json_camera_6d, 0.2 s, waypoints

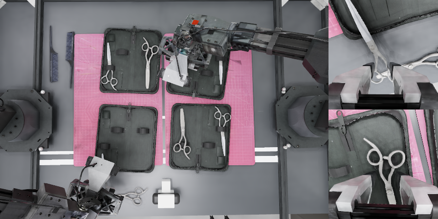R 61 -150 677, -1 18 98, -95 -32 5, 32. L -195 252 653, -1 11 99, 94 34 -2, 24. Camera 700, 0 -5 -100
{"right": {"position": [0.061, -0.150, 0.677], "rotation": [-0.324, 0.931, -0.169, -0.946, -0.320, 0.050], "gripper": 0.032}, "left": {"position": [-0.195, 0.252, 0.653], "rotation": [0.338, -0.935, 0.104, 0.941, 0.338, -0.024], "gripper": 0.024}}

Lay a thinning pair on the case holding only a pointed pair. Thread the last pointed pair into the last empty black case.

{"right": {"position": [0.060, -0.150, 0.663], "rotation": [-0.320, 0.933, -0.167, -0.948, -0.317, 0.045], "gripper": 0.033}, "left": {"position": [-0.194, 0.253, 0.653], "rotation": [0.346, -0.932, 0.107, 0.938, 0.345, -0.029], "gripper": 0.000}}
